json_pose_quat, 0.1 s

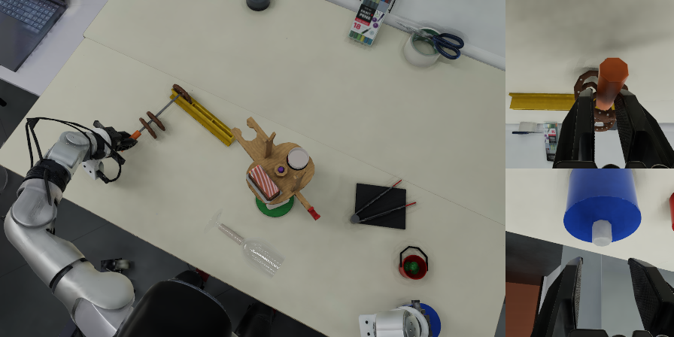R 224 -357 110, 29 -50 -82, 87 49 0, 35. L 314 366 51, 59 -18 -78, 27 96 -2, 14. Camera 106 -58 940, 29 14 -95, 45 -89 0
{"right": {"position": [0.224, -0.357, 0.110], "rotation": [0.262, 0.480, 0.823, -0.151], "gripper": 0.035}, "left": {"position": [0.314, 0.366, 0.051], "rotation": [0.324, 0.125, 0.936, -0.054], "gripper": 0.014}}

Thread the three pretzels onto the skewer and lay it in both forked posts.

{"right": {"gripper": 0.036}, "left": {"position": [0.328, 0.362, 0.053], "rotation": [0.326, 0.123, 0.936, -0.051], "gripper": 0.000}}
